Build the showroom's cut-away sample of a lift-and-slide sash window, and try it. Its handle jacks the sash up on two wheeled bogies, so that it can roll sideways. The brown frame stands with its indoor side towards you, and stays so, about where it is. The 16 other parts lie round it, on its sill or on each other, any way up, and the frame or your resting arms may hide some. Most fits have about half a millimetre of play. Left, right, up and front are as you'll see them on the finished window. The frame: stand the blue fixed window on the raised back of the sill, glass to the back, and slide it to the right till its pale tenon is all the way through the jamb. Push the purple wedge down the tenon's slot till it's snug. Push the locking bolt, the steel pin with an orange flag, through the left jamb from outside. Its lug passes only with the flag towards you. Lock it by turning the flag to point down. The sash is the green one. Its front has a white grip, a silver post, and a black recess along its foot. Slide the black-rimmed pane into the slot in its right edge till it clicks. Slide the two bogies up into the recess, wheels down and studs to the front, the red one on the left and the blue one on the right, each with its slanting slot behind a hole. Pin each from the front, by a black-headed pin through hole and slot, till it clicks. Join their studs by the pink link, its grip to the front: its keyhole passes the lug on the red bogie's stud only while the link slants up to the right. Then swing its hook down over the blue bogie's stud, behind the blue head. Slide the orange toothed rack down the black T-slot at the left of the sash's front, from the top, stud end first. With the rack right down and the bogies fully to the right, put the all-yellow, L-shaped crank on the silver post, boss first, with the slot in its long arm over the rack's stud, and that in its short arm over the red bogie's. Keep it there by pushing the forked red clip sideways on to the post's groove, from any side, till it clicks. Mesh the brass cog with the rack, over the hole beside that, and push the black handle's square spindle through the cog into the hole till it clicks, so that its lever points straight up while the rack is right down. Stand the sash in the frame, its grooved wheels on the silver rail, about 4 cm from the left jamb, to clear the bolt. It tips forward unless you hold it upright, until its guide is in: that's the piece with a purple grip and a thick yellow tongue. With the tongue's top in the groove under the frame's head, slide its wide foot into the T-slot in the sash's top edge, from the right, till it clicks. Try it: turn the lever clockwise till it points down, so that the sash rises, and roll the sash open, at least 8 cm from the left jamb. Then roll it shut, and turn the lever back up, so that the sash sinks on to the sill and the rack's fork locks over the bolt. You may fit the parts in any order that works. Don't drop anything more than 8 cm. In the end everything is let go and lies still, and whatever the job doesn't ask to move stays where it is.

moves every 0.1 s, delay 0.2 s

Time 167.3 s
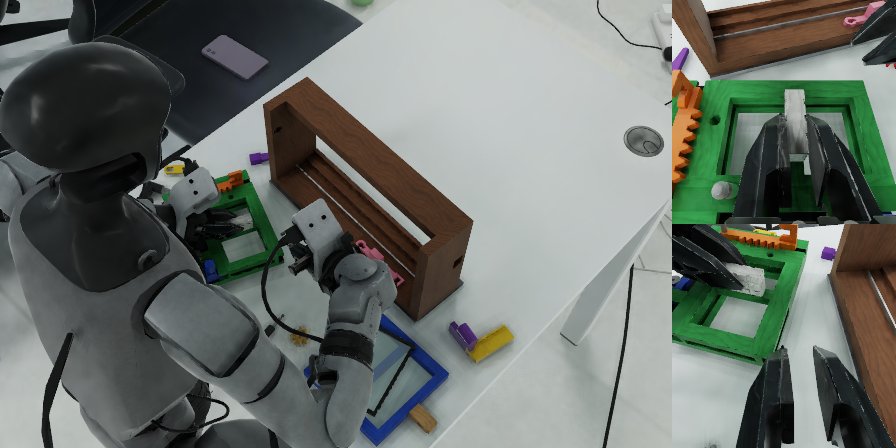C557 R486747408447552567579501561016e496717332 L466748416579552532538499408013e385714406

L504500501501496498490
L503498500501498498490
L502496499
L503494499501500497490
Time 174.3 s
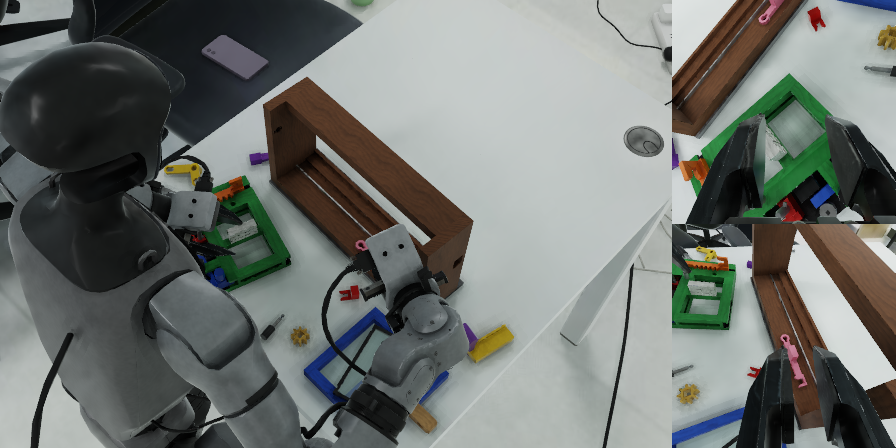C557 R514723389473546585591482538016e495707314 L466743406579561503479531407039e395696430

R502503500 L497503481501516509500
R502501500 L498503481502517508500
R502501500 L500500484504518507500
L504497486505519506500
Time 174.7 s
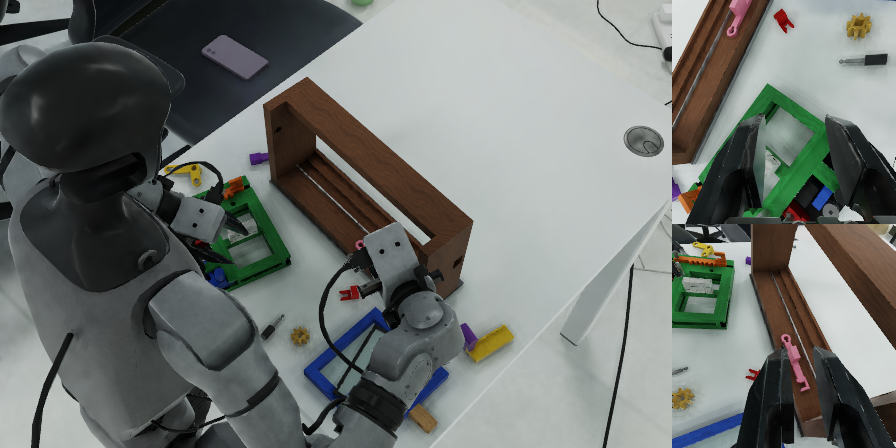C557 R514725390474547584591482538016e496708315 L467743402573568491459533415039e405691436

L504497486505519507500
L503499486506519507500
L505498490507519506500
L507498492508519506500
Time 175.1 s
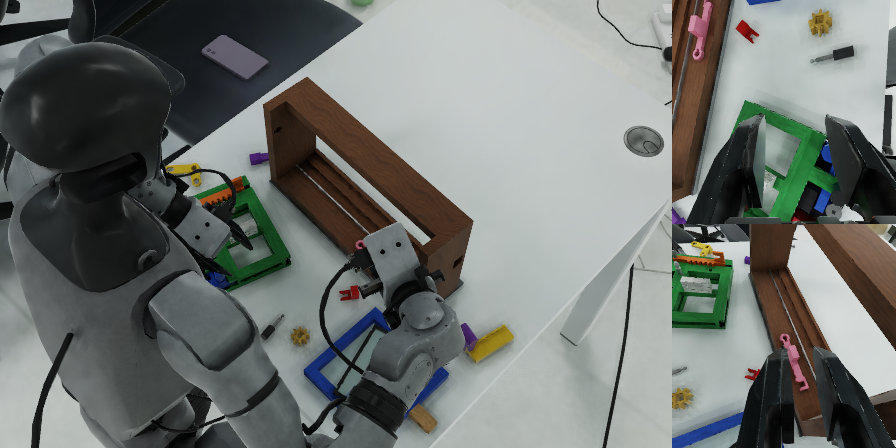C557 R514725390474547584591482538016e496708315 L468744397564574480438534429039e413689438

L508499494509519506500
L509500496509518506500
L510500497509518506500
L511500498509518506500e530483497
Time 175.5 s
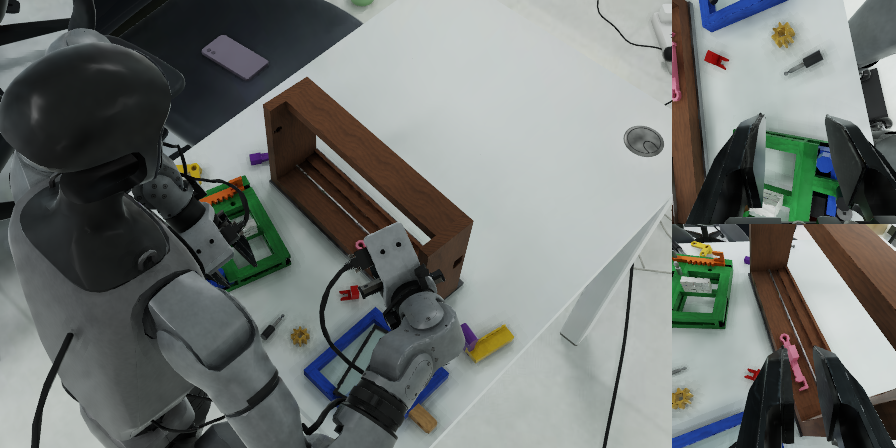C557 R514725390474547585591482538016e496708315 L468744392551581471419533451039e423686438

L511500498509518505500e530482495
L511500497508518505500
L511500496508518505500
L513500496508518505500
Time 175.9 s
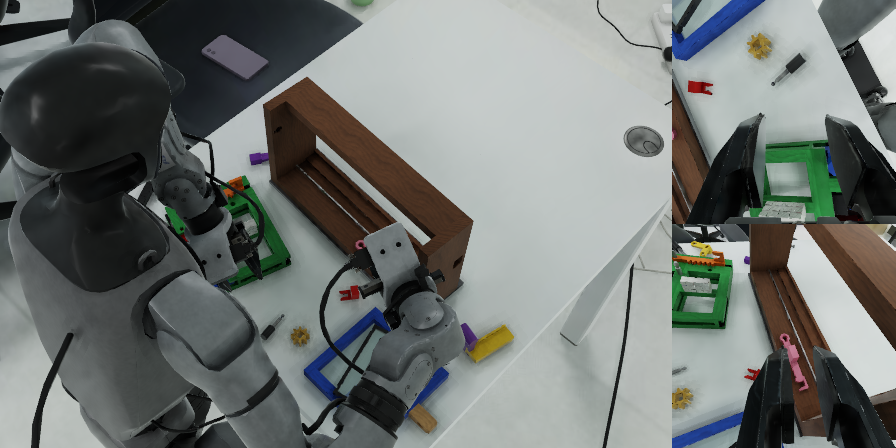C557 R514725390474547585591482538016e496708315 L469744389536588469407529476039e434682436

L514499496509518504500
L515499496508518504500
L514499496508518504500
L515499496508518504500
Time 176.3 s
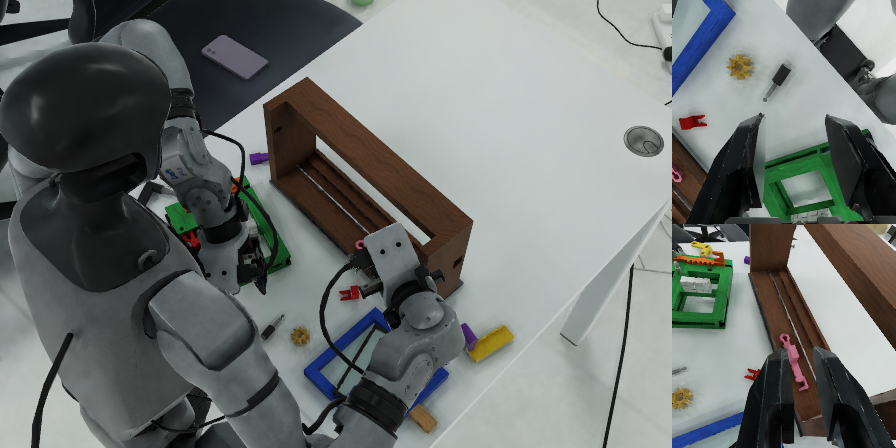C557 R514725390474547585591482538016e496708315 L470746386522593470403522499039e442679433

L515499496508518504500
L516500496508518503500
L515500496508518503500
L515500496507517503500
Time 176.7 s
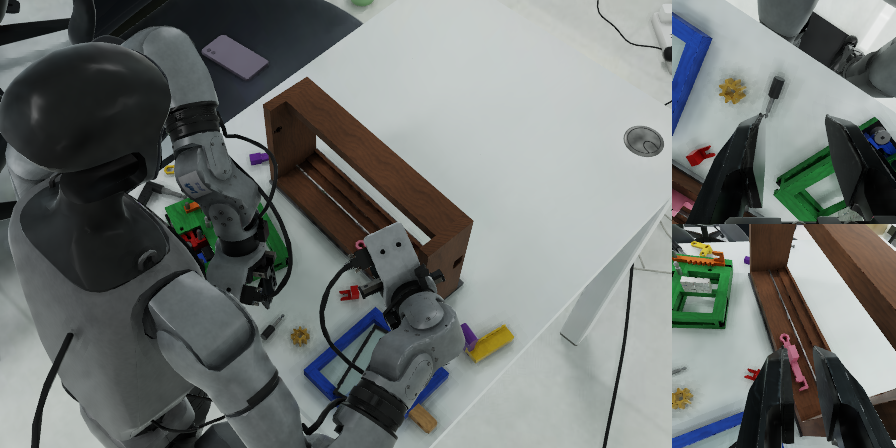C557 R514725390474547585591482538016e496708315 L472747383505597476405512528039e451676426

L514498499505511501500
L514499500503507500500
L513499500503505499500
L513500499503505498500
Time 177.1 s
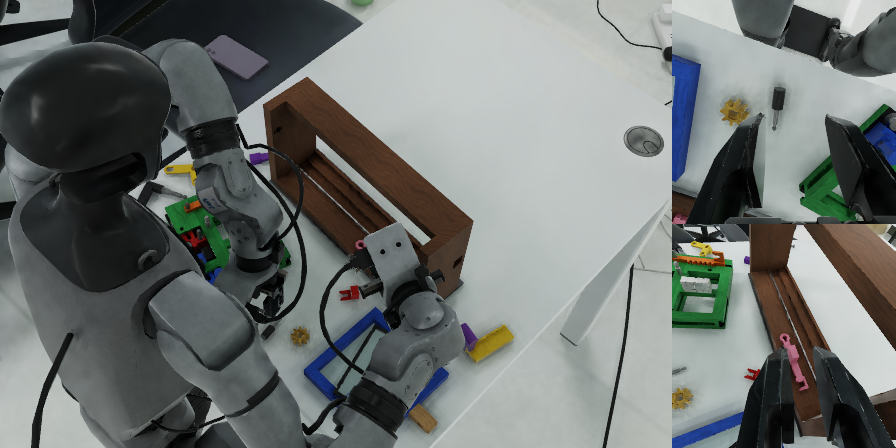C557 R514725390474547585591482538016e496708315 L473749381495598483411503546039e456675420

L511500499502504498500e504503496
L512499499502504499500e503504496
L512499499502504499500
L513497498502503498500
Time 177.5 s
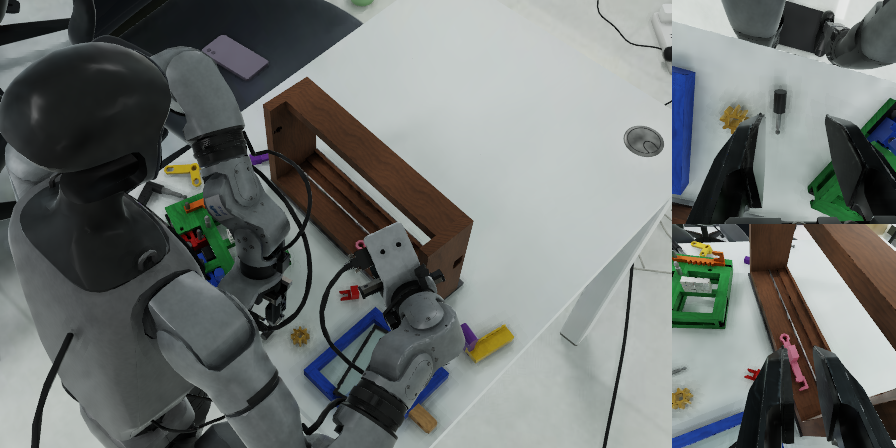C557 R514725390474547585591482538016e496708315 L474751381491599486415500553039e458676418

L512496499501501497500
L511495500500499497500
L510495501500499497500
L510495500500499497500
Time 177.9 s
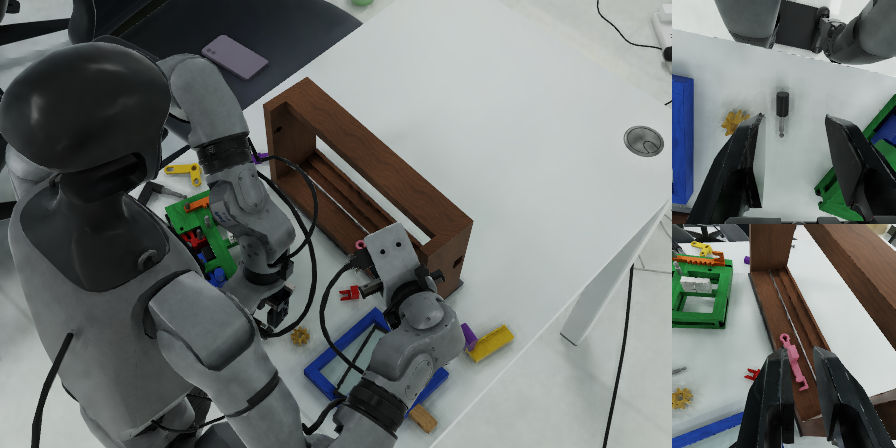C557 R514725390474547585591482538016e496708315 L474752380490599488417498556039e459678417

L510495501500499497500
L508495500
L505496499
L503498500
